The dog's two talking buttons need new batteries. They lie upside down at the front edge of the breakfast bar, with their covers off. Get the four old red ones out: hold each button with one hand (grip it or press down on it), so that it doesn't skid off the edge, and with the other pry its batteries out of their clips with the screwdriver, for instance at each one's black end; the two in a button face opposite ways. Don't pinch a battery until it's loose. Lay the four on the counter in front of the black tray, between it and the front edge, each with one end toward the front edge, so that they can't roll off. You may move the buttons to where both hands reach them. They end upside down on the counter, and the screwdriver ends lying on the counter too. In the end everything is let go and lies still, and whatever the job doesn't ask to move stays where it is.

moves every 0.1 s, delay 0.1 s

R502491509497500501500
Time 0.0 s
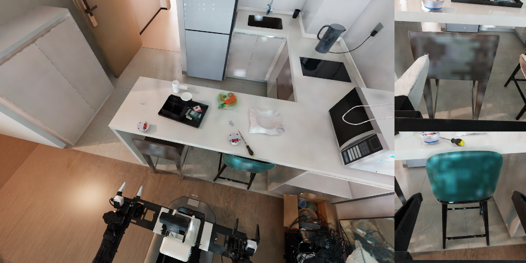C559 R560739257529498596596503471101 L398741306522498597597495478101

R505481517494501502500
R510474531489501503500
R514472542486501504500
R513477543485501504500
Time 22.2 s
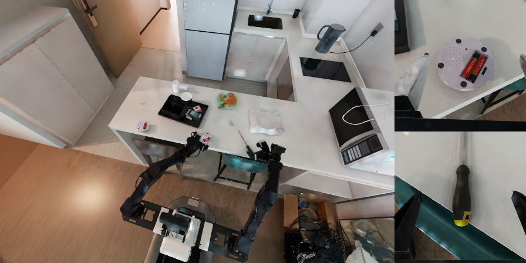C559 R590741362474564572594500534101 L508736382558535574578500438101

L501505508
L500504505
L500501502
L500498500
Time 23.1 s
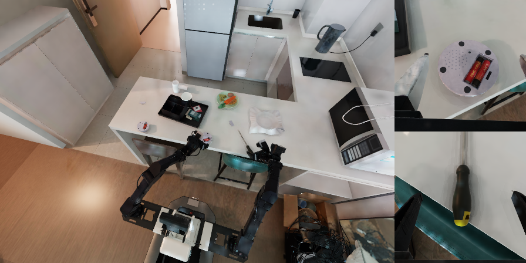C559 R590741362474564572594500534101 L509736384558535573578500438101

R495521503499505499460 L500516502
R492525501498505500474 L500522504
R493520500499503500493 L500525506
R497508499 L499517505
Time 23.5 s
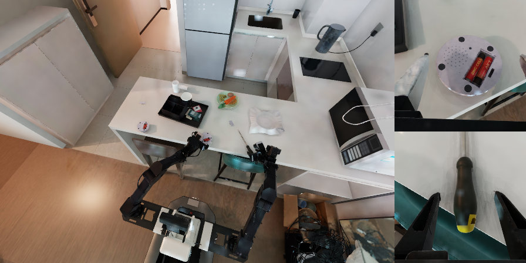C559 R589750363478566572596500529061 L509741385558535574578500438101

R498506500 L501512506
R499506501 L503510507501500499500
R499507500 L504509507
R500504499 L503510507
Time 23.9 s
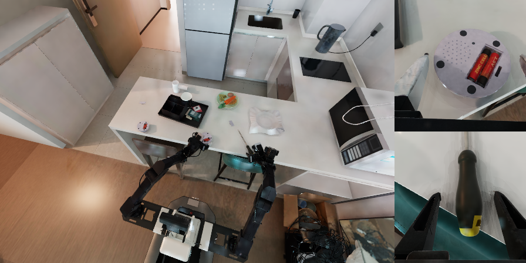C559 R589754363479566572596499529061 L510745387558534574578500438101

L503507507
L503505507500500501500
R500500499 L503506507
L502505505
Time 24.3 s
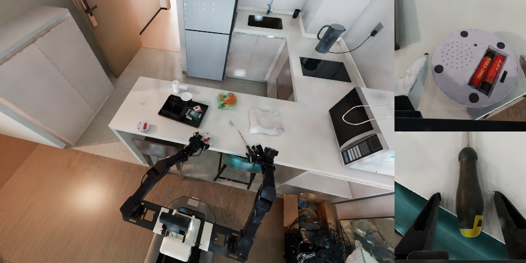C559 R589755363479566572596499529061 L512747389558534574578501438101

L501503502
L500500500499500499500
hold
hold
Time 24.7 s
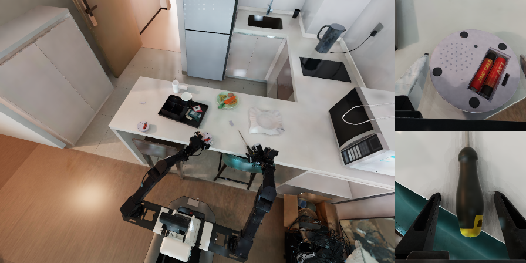C559 R589755363479566573596499528061 L512748390558535573578501438101

hold
hold
R501499500500500500460 L500500500500500500460
R501500500500500500460 L500500500500500500460
R500499500500500500460 L500500500500500500460
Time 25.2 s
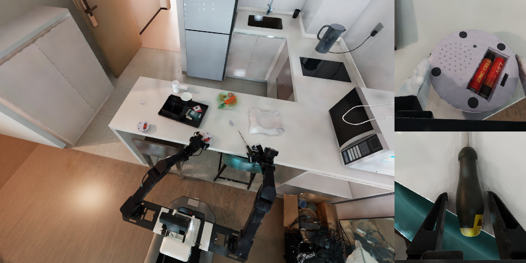C559 R589755363479566573596499528037 L512748390559535573578500438088

R500500500500500500473 L500500500500500500460
R500499501500500500473 L500500500500499500460
R500499501500500500473
hold
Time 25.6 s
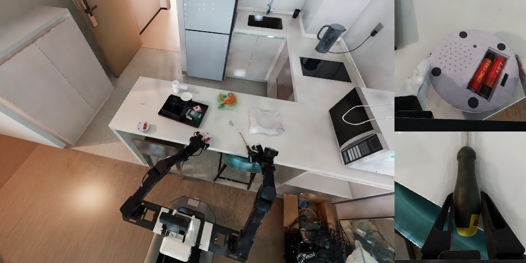C559 R589755363479566572596499528028 L512748390558535573578500438088

hold
hold
hold
R500487498 L499495500501502502490
R499473497 L498489500502504503490
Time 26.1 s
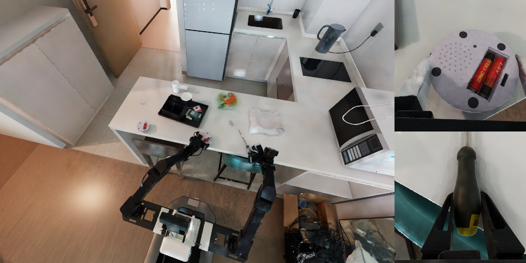C559 R589754363479566572596500528028 L512748390558535574578501438088

R498475498502497496490 L497486500503508505490
R499480500504495492490 L496482502505509506490
R497487498503493490490 L494482503507511507490
R495488498503492488490 L496483502507513508490
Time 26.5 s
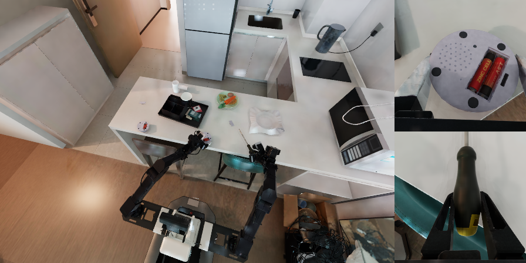C559 R589748361481567572595494532028 L511746389563538568570511429088

R492484498504491486490 L495490502507514509490
R491481498505490484490 L495494503507514510490
R491480499505489484490 L495500503506512509490
R491480499504489485490 L496502502505511508490
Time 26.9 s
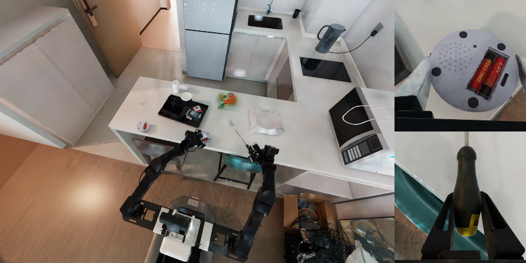C559 R586744360485568572586474543028 L510744389570542558551527418088

R490480499504490485490 L495509502504509506490
R489478500504490484490 L495513502504507504490
R487476500504490484490 L497508501502503502490
R486475501505490484490 L500500500
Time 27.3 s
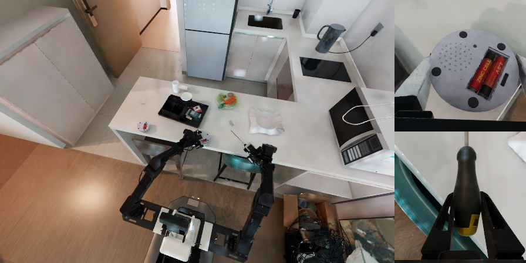C559 R583739360490569572571455553028 L508748390573545552539535415088

R485475501505489484490 L501498499
R484474500505489484490 L501498500
R483474500504490485490 L501498500
R482474500504490485490 L501498500
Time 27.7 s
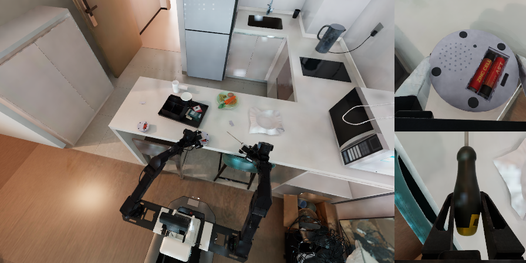C559 R578731360494567574551438560028 L508748390573545552539535415088

R480475501505490484490 L501498500
R479476500505490484490 L500498501
R476477499504489484490
R475478499504490484490
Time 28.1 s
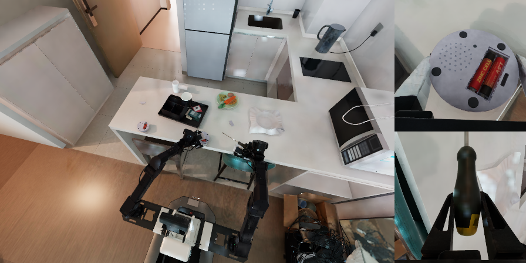C559 R571724360499565576527427563028 L508748390573546552539535415088

R473479498505490484490
R471479498505490484490
R470479497504490484490
R469480497504490484490
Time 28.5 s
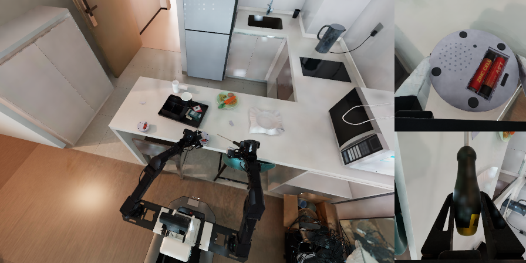C559 R561717360503562579500421562028 L508748390573545552539535415088

R467480496504490484490
R465479495504490484490
R463480495504491485490
R465481494504491486490
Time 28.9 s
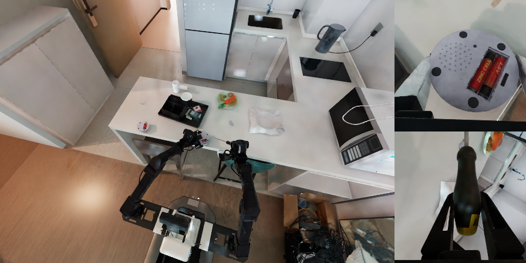C559 R549712359507558581474423558028 L508748390573545552539535415088

R475486495503493491490
R480489495503496493490
R482490495503497493490
R479490496502495494490
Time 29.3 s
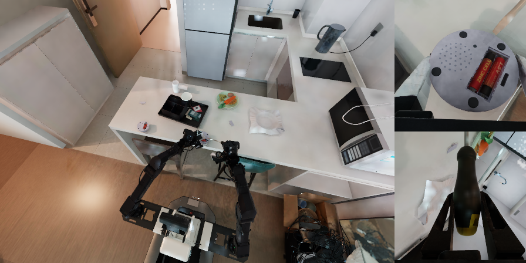C559 R540708357509555583459426553028 L508748390573545552539535415088

R483491496502496495490
R488493498502498496490
R490495498501498497490
R494499500
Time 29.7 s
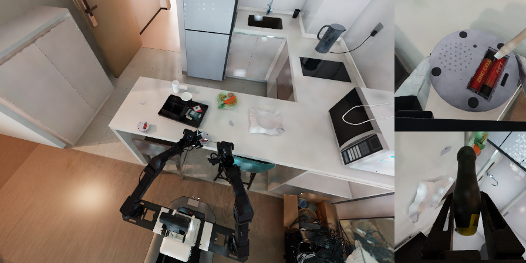C559 R534706356509553584453428551028 L508748390573545552539535415088

R498503502
R500505503
R501504501
R501502501
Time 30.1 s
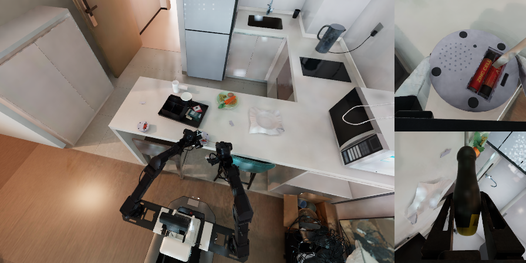C559 R533708356509553584452428550028 L508748390573545552539535415088

R501500500
R501498500
R501496500
R500495500
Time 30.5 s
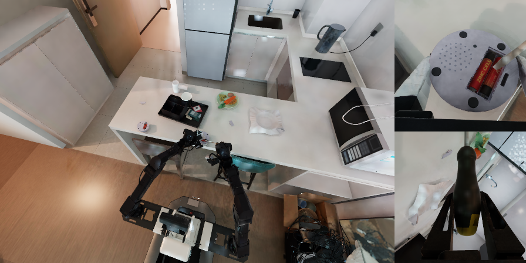C559 R533709356509553584452429550028 L508748390573545552539535415088

R500496500
R500497500
R500496500
R501497500
R501497499
R500497499
R500497500
R500497500
R500498500
hold
hold
R500497500
R500498500
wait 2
R500498500
R500498500
hold
R499501500500500498490
R498502501500501496490
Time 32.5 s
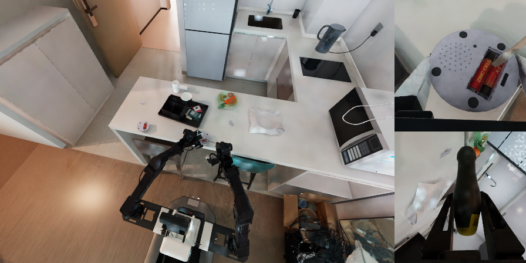C559 R534708357509553585451428550028 L508748390573545552539535415088

R499501501500501496490
R497503502499501496490
R499504502499501496490
R498505502499501496490
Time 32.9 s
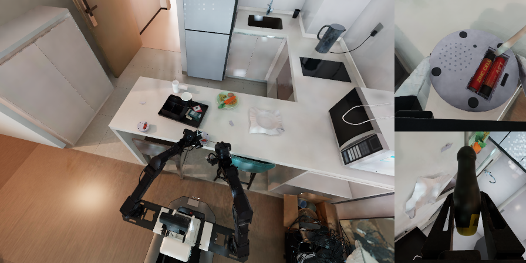C559 R534708357514552584448431551028 L508748390573545552539535415088

R497505502499501496490
R494505502499501495490
R497506503499501497490
R501507503
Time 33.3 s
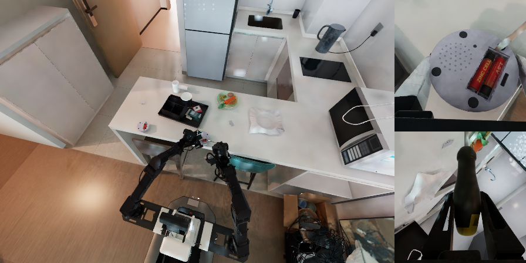C559 R533709357518551584446434552028 L508748390573545552539535415088

R504507503
R504508503
R500507503
R498506503
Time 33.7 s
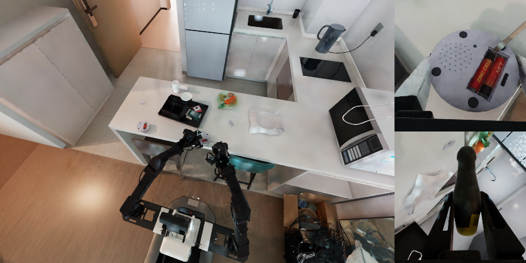C559 R534711358518551584445434552028 L508748390573545552539535415088

R497504503
R496503504
R503507503500499504490
R510511502501497509490
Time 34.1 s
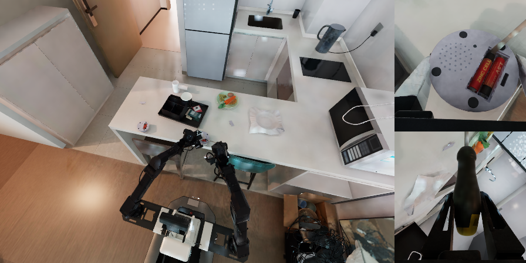C559 R533712359517551584445434552028 L508748390573545552539535415088

R518514501501496513490
R521514500501496514490
R521516500501496515490
R521517501501496515490
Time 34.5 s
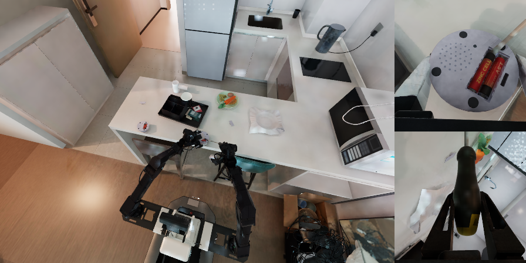C559 R540717360503551586455424547028 L507748390572545552539535415088

R520520502501496515490
R519522503501496514490
R518522504501496514490
R517519504501497512490
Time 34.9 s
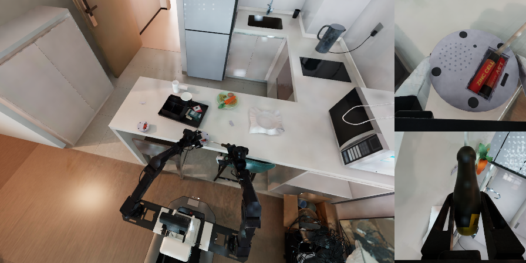C559 R546724361486548587469415542028 L508748390573545552539535415088

R512517504500498509490
R508510500499500504490
R506503498
R506500496
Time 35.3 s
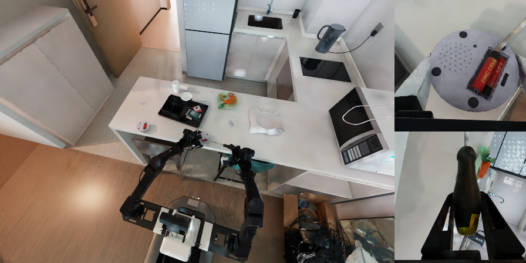C559 R550728362479545587476412541028 L508748390573545552539535415088

R508498495
R506498496
R507494496
R507490495
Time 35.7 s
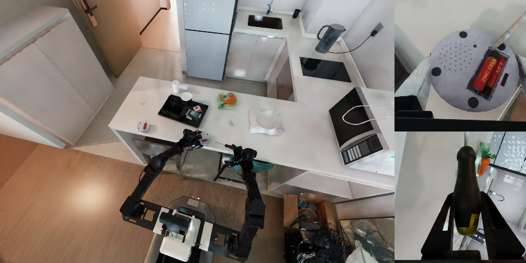C559 R553727361480545587477412541028 L508748390573545552539535415088

R506491497
R502493500
R499497500
hold
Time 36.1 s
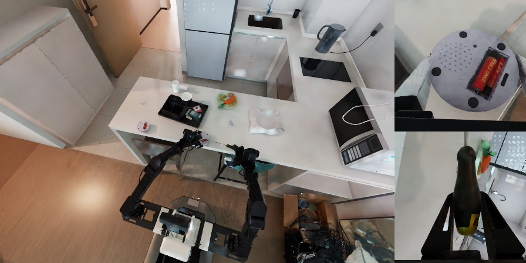C559 R555725360480546586477412542028 L508748390573545552539535415088

hold
R507493496501499500490
R514487493
R521484493 L498495500500497499490
R521485494 L495490502500493498490
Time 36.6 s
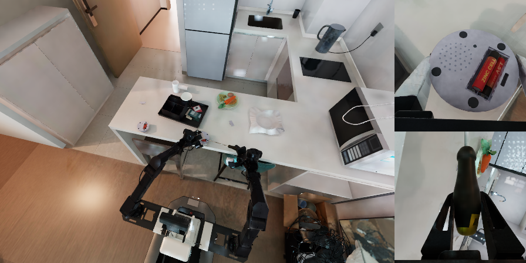C559 R558723358479546586477412542028 L508748390572545552539535415088

R512494497 L491487502500490496490
R504500500 L490488502500488495490
R498502501 L486494503499485495490
R498502501 L484498503499484495490
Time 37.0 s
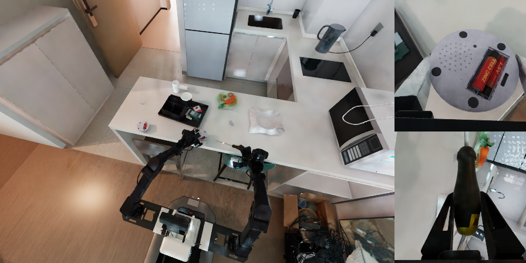C559 R563721357480545587477412541028 L503743392565541564555532423088

R498501501 L483501503499484495490
L483501503499484494490
R499502501 L483502503499484494490
R499502501 L483502504499483495490
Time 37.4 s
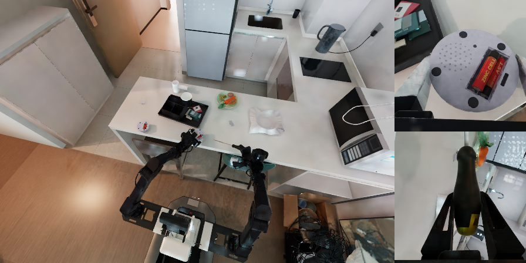C559 R563721357480545587477412541028 L496742395551537578575526439088

R499502501 L484502504498483495490
R499502500 L484502504499484495490
R499503500 L483502503499484495490
R499503501 L483502504499484494490
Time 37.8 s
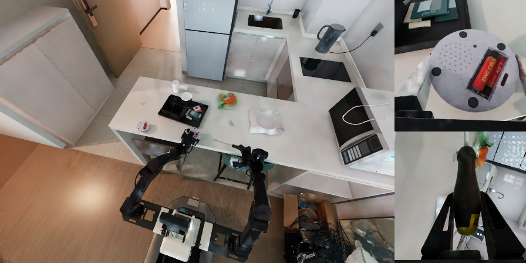C559 R563721357480545587477412541028 L489742397533534588590518460088

R499501501 L484504504498484495490
R499502501 L484505503498483495490
R499503500 L484507504498483496490
R499502500 L484508504498483496490
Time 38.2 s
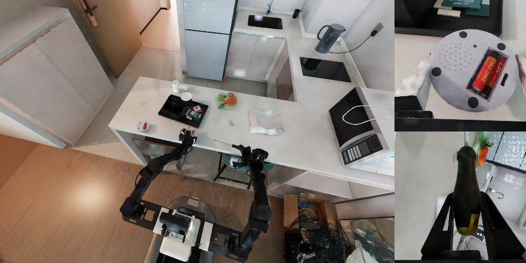C559 R563721357480545587477412541028 L481742399513533593598509484088

L482509506498485496490
L484510506499488497490
R499502501 L486510506499490498490
R499502501 L488512504498493499490
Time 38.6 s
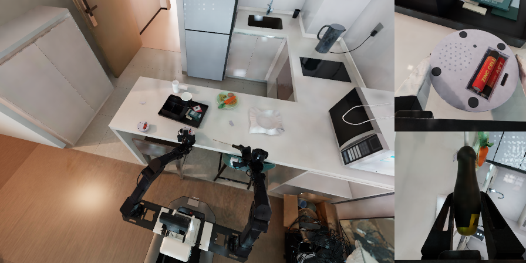C559 R563721357480545587477412541028 L475744401496534594600502503088

R499502501 L491512503498495500490
R499502500 L493512502499496501490
R499502500 L494512502499497501490
R499502500 L493511502499497500490
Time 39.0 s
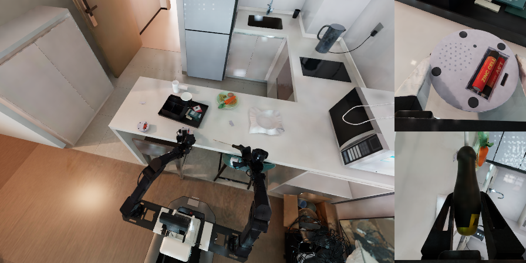C559 R563721357480545587477412541028 L472746402491535593600500510088

L494508501
L498504500
L502501500500501500490
L502501500
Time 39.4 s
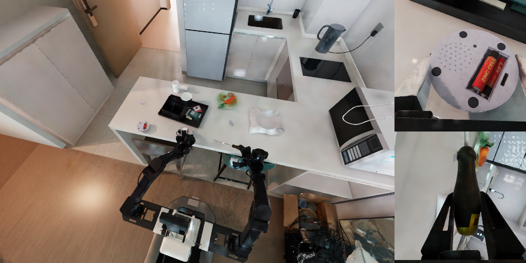C559 R563721357480545587477412541028 L471748402489535593599500512088

L500502500
L500502499
L500502499
L500502499
L499502500
L499502500
L499502499
L499502499
L499502500
hold
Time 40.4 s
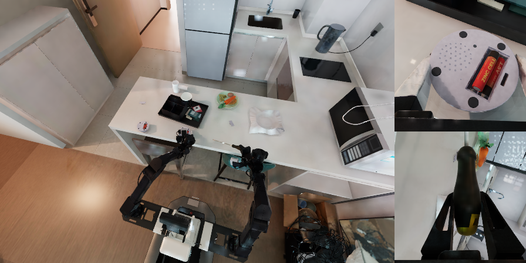C559 R562721357480545587477412541028 L472748402490535593599499511088

L500502500
L500502499
L500502499
L500503500
L499503500
L499503500
L500503500
L500503499
L500503499
L499503500
L499503500
L499503500
L500503500
L500503500
L499503500499500501514
L499503500499500501514
L500503499499500501511
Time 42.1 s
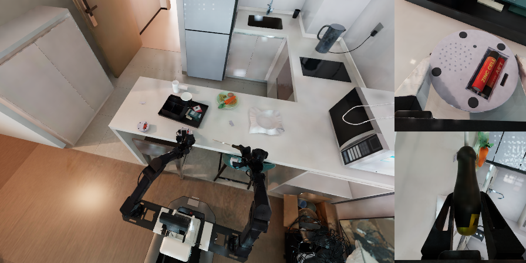C559 R562721357480545587477412541028 L472747402490534593599499511094

L500503499
L499504499
L499505499
L499505499
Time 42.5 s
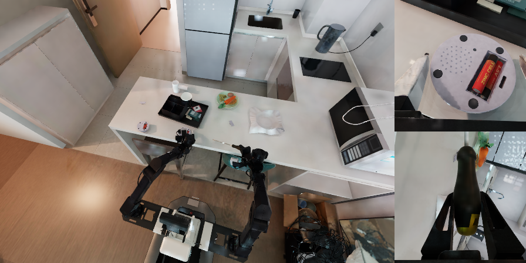C559 R562721357480545587477412541028 L472747402490534594599498511100

L500493498498502502500
L501481496497504502500
L502477496496507502500
L503480498496510502500
L501492501494513504500
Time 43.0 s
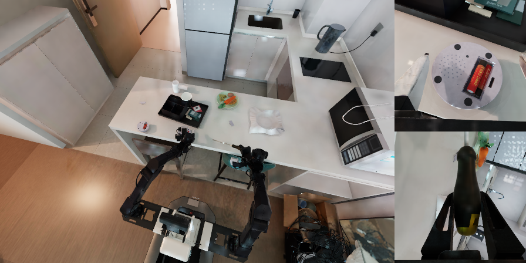C559 R562721357480545587477412541028 L474740401498537593600501502100

L501499502492515505500
L501502502492516505500
L502501502492516505500
L502503502492516505500
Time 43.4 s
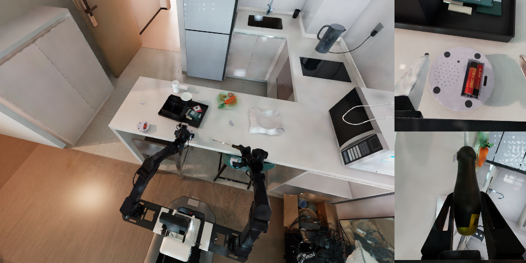C559 R562721357480545587477412541028 L476738401517546587597506478100

L502504502492516504500
L499506502494508503500
L497506502497501502500
L499508500
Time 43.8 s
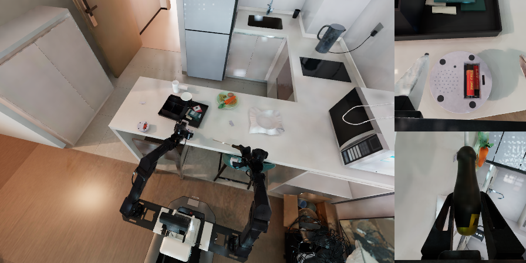C559 R562721357480545587477412541028 L477735401530552580592507462100

L499509499
L499509499
L499508500
L499508499
L499508499
L499508500
L499508500
L499508499
L499508499
L499508499
L499507500
L499507500
L499507499
L500508499
L499508500
L499507500
L499508499
L500508499
L499508499
L499508499
L499508499
L499507500
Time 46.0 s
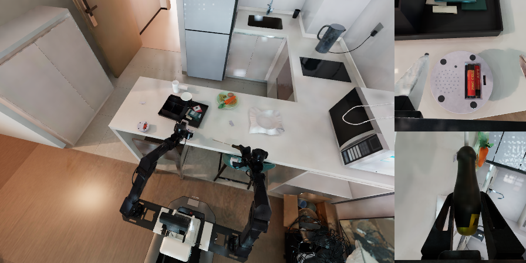C559 R562721357480545587477412541028 L477736402529553580592507462100

L500507499
L499507499
L499508499
L499507499
L499508499
L499508500
L499508500
L500507499
L499514501499500503460
L498520502499500504460
L499521501498500503460
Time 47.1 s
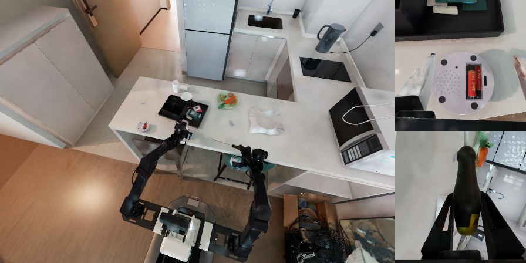C559 R562721357480545587477412541028 L477736402529552580592508462076

L499521501497500503464
L499517501498500502476
L499516501498500502491
L498516500
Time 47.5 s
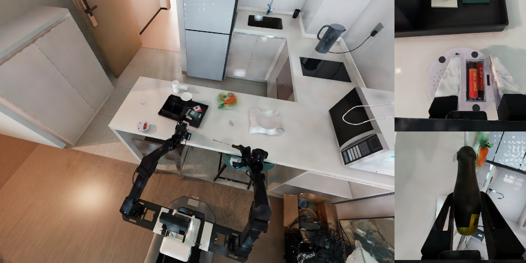C559 R562721357480545587477412541028 L477741403528553580592509462031

L498516500
L498517499
L499514499
L499510499
